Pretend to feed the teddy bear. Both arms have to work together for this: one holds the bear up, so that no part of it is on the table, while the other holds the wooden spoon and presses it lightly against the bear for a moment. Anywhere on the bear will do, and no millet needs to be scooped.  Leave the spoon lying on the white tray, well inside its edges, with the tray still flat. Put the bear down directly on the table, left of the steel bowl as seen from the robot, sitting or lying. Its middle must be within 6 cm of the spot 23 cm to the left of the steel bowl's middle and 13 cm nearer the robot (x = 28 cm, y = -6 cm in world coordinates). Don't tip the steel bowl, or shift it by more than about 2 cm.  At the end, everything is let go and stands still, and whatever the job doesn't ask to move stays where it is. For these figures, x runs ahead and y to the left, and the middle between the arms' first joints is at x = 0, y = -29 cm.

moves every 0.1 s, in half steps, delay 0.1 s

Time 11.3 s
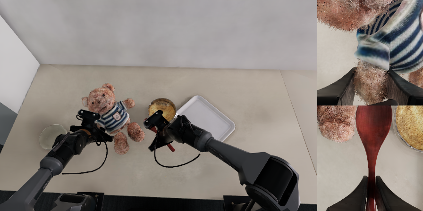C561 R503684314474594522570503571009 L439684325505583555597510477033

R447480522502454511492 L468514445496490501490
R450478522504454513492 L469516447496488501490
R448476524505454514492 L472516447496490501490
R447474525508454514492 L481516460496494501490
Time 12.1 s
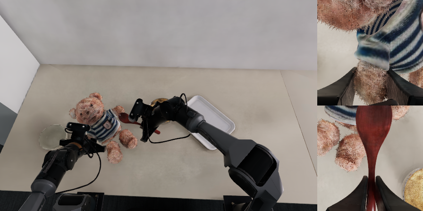C561 R484673325448585510524504597009 L432684314499584555599510487033

R449496515504482507492 L500510492
R454504510500490503492 L500510492
R459510506 L500508494
R463510502 L500506497
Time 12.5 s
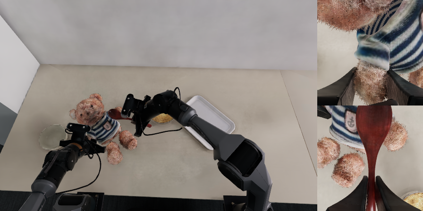C561 R476671328444583508516502599009 L432685313499584554599510486033

R469510502
R476510503
R481510504
R483512502500500500492
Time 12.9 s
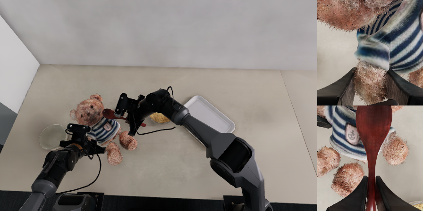C561 R472671328444583507516502599009 L432686313498584553598510486033

R483512502
R481510504
R484508504
R491508503
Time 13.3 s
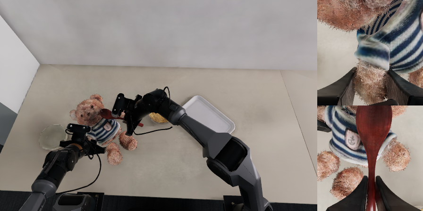C561 R469672329444582508516502599009 L432686313498584553598510486033

R497510500
R499510501
R499512501
R499510501
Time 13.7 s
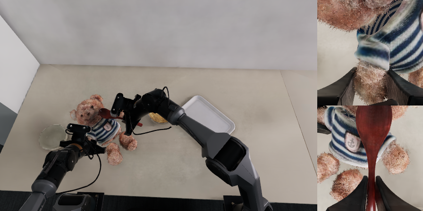C561 R469672329444582508516502599009 L432686313498585553598510486033

R500508500
R500504500
hold
R493502501
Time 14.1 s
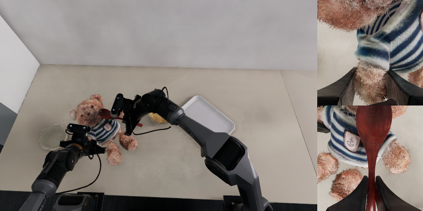C561 R469673329444583507516502599009 L432686313498585553598510486033

R487502501
R486500502
R486500502
R486500502
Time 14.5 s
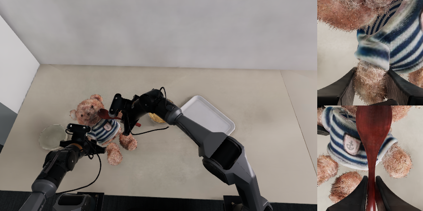C561 R466673329444583507516502599009 L432686313498584553598510486033

R486500502
R486500502
R484500501
R486498502
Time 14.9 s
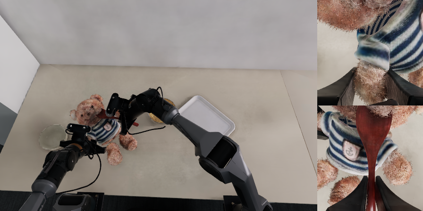C561 R464673330444583507516502599009 L432686313498585553599510487033

R483500502
R481500504
R500500500
R500500500500500500492 L503498500501506501490
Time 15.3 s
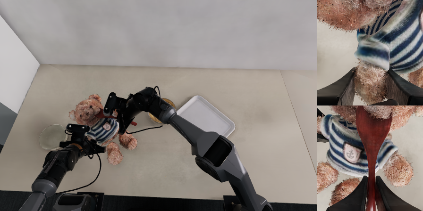C561 R463673330445583507515502599009 L432686313498585553599509489033

L503498500501506501490
hold
R494498503 L501496501
R491498503 L501496501
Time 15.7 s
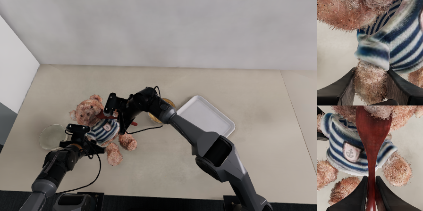C561 R463673330446584506515502599009 L432686313499585553599510487033

R491498503
R491498503
R493498501
R493498501
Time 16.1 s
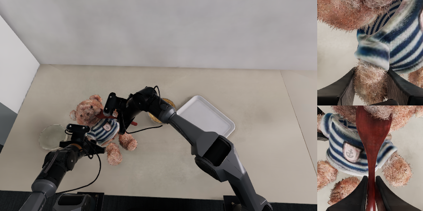C561 R463673330446584506515502599009 L432686313499585553599509487033

R493498501
R493498501
R493498501
R493498501
R493498501
R493498501
R523498498
R554498496
R557498496
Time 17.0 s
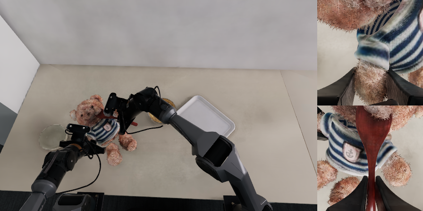C561 R465674329445584507516503599009 L432686313499584554598512483033

R568504508501502499492 L499500501500492497490
R579508522500506494492 L496500501500488494490
R588516530500508492492 L496500501500490494490
R573512525500508494492 L494502500500494497490
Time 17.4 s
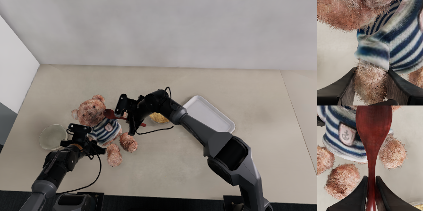C561 R475675331447584508518502598009 L433686313499584554598511484033

R571516529500508494492 L497508500
R574518532499508493492 L497514500
R582522538499510490492 L499522499
R568518529499508493492 L499524496
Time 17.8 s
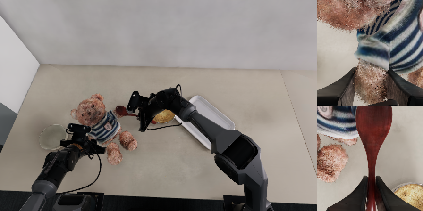C561 R486679336450586511524502597009 L432686314499583556598511485033

R571518526499508490492 L500526494
R578520528499508490492 L499528493
R590524531498510489492 L499530493
R576520525499508490492 L499528493
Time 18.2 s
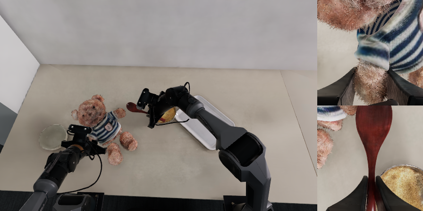C561 R494682340453588512529502596009 L432688314499583556598511485033

R577520521499508490492 L500528494
R580522518499508490492 L500528494
R591524521498510489492 L500530494
R577518515498508489492 L499526493
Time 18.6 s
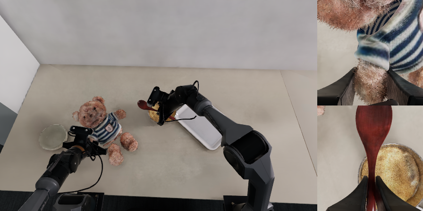C561 R506687345459590514536502593009 L432691314499583556598511485033

R579518511498508489492 L499526493
R585520508498508489492 L499526493
R596526509495510489492 L499528493
R580520507496508490492 L499524493
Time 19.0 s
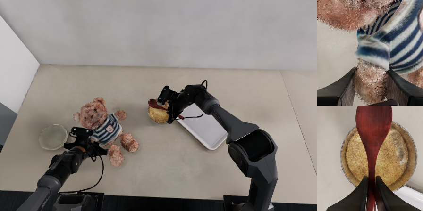C561 R517690348464592515541501591009 L433694314499583556598511486033

R581520501496508490492 L499522493
R584520498496508490492 L499520493
R596524497495508489492 L499522490
R579518497495506491492 L499520490
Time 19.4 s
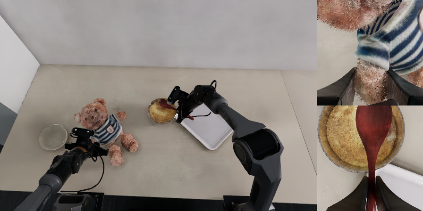C561 R529694349468594515547501588009 L433695314499583556598511486033

R581518493495508491492 L499520490
R584518487495508491492 L500520492
R595522485493510490492 L500520492
R580518486493506490492 L499518490
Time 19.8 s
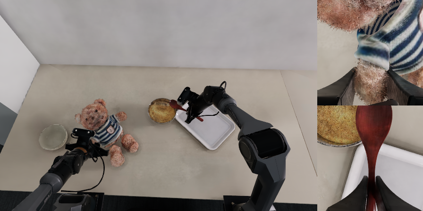C561 R540697349472595515552502585009 L433697314499583556598511486033

R578518481492506491492 L497520491
R580520477492508491492 L499522490
R579520476493508493492 L499522490
R569524477493506493492 L499520490
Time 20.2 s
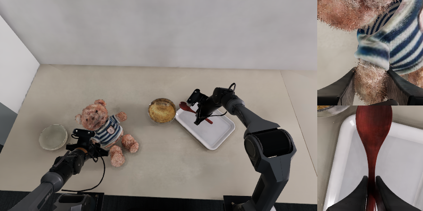C561 R551701347477596513557502582009 L433698314499583556598510486033

R556526478495504494492 L499520490
R546526479493502496492 L499520490
R533520480494500497492 L499518490
R522522482 L499518490
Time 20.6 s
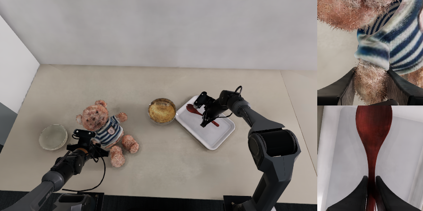C561 R558704346479597513559502581009 L433699314499583556598510486033

R516526482 L499518490
R513528482494498497492 L499518490
R513528482493500498492 L499516490
R512526483494500500492 L499516490
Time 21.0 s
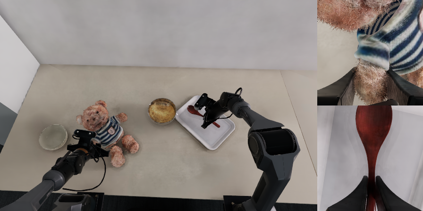C561 R558707346480597514559501581009 L433700314499583556598510486033

R510526482 L500516489
R510526482 L499516487493500501490
R510520482494500500492 L499516487493500501490
R510514482494500500492 L499512490
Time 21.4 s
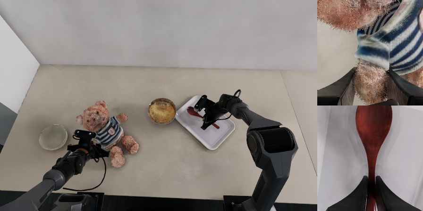C561 R559710346480597514559501581009 L433701314499583555598510486033

R510508482494500500492 L500510492
R509508483494500500492 L500510492
R509506483493500498492 L500510492
R510506482492500500492 L500510492
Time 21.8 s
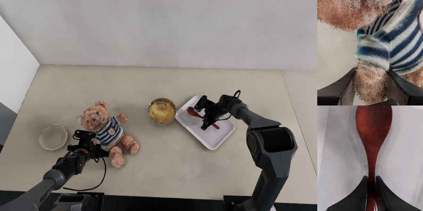C561 R559710346480597514559501581009 L432701314499583555599510486033

R509506483494500500492 L500508492
R507504488 L500508492
R502502490 L500508492
L499506493
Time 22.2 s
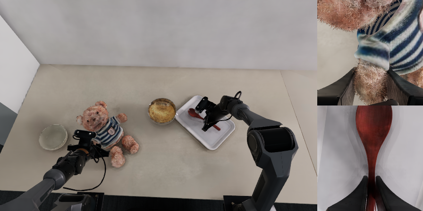C561 R560711344480597512559502581009 L432701314499583555599510487033

L499506493
L499506493
L500506494
L500504494
